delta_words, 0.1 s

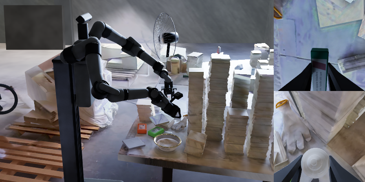R 238 744 1622, 60 70 39, 53 1 -85, 38. L 221 764 1918, 8 100 -5, -100 8 5, 23. Camera 881, 0 34 94, 100 0 0

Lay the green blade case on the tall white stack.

R right 12 up 18 near 31 cw 5 tipleft 1 close 11 L left 39 up 37 near 37 cw 1 tipright 1 close 10
